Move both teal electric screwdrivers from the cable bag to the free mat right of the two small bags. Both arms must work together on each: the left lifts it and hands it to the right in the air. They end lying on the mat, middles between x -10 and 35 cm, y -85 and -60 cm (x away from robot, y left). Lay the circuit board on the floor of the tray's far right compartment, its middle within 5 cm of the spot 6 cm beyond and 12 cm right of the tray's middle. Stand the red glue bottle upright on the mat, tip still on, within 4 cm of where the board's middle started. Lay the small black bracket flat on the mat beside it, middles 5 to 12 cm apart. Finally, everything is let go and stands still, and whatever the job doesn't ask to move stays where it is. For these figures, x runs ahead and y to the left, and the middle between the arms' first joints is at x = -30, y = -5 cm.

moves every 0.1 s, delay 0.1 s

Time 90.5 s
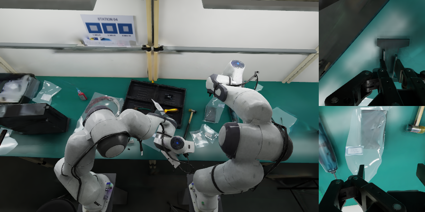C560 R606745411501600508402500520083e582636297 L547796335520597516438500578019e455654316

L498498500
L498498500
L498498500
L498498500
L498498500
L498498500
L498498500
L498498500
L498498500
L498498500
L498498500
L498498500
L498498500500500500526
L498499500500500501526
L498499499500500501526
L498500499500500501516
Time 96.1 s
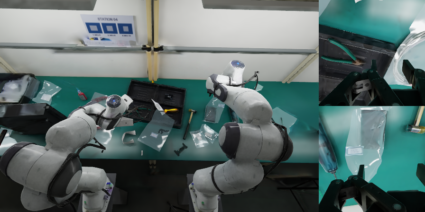C560 R606745411501600508402500520083e582635297 L446760388495596529401498489045e420633278

L465491535502488501500
L464493535501488501500
L464495536500488500500
L464498537499488500500
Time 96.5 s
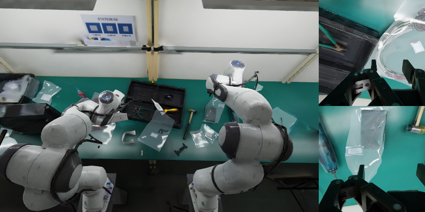C560 R606745411501600508402500520083e582635297 L433757394491595531403499476045e419633280

L464500538499488500500
L464501539499488501500
L464502539499488501500
L463502540498488500500
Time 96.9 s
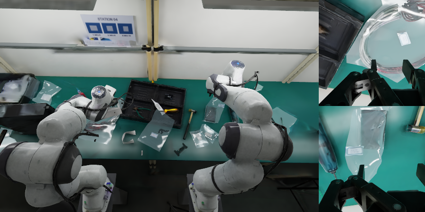C560 R606745411501600508402500520083e582635297 L421755401487594531407499464045e418633284

L462502540498488500500
L461502541499488500500
L460502541499488501500
L460503540499488501500
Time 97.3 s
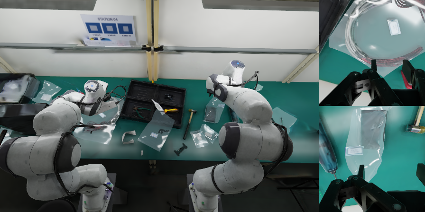C560 R606745411501600508402500520083e582635297 L408754408484594529412500452045e415633290

L460503540499488501500
L459503541499488501500
L458503541499488501500
L458503541498488501500
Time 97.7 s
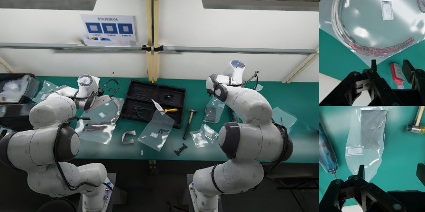C560 R606745411501600508402500520083e582635297 L396753415481594528419501442045e412634296

L457504541498488501500
L457504541499487502500
L456505542499487502500
L458506540499488502500
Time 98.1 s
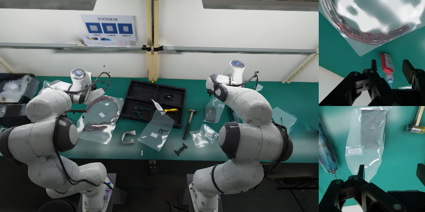C560 R606745411501600508402500520083e582635297 L384752422478594525427501431045e409636303

L468506534498491502500
L471507531498493502500
L474506528499493502500
L475506526499494502500
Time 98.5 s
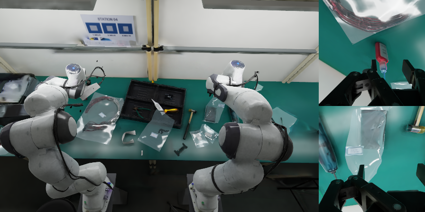C560 R606745411501600508402500520083e582635297 L376752428476594524433502425045e406638309

L476506524499494502500
L481507521498496502500
L484507520498496502500
L486507519498497502500
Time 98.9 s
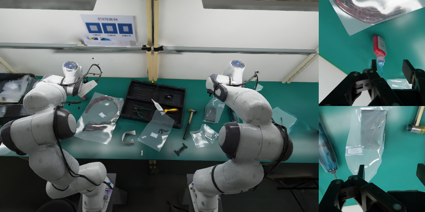C560 R606745411501600508402500520083e582635297 L371751430475594523437502423045e405639311

L486507518498497502500
L485507518498497502500
L485507518498497502500
L485507518499497502500
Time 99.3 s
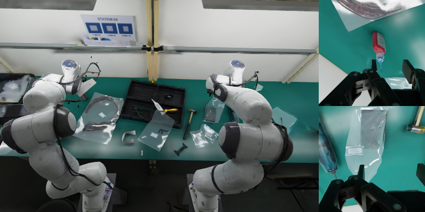C560 R606745411501600508402500520083e582635297 L368751432474594522439502421045e404640313

L488508516499497502500
L490508514498498502500
L492508513
L493508513
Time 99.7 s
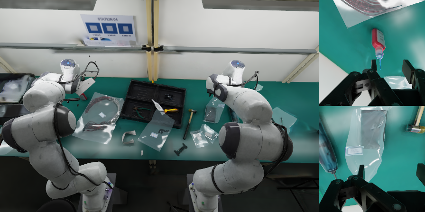C560 R606745411501600508402500520083e582635297 L367751433474594522440502420045e404641314

L494508512
L494508512
L495507512
L496505510
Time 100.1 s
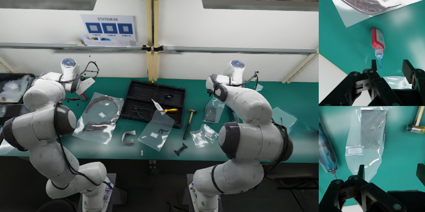C560 R606745411501600508402500520083e582635297 L366752434473594520441500420045e403642316

L498502507
L500499503
L501497499
L502496497
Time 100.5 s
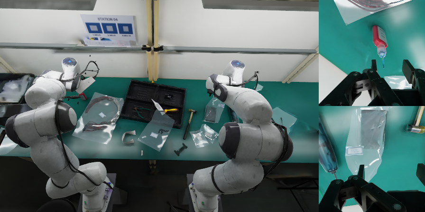C560 R606745411501600508402500520083e582635297 L365753437472594520441499419045e402643319

L502497497
L501497496
L500497496
L500497496
L500497496
L501498496
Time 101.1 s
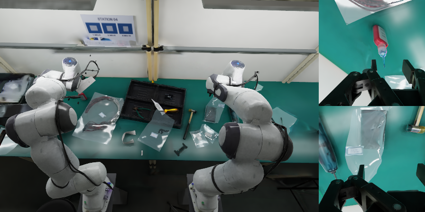C560 R606745411501600508402500520083e582635297 L365753437472594520441499419045e402643319

L501499496
L501500496
L501501497
L501501498
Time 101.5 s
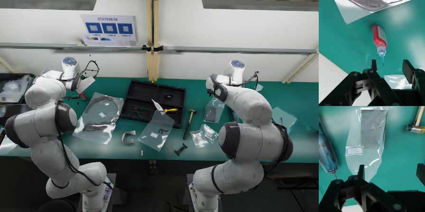C560 R606745411501600508402500520083e582635297 L365753436472594520441499419045e403643318

hold
hold
hold
hold
L498508504501500499512
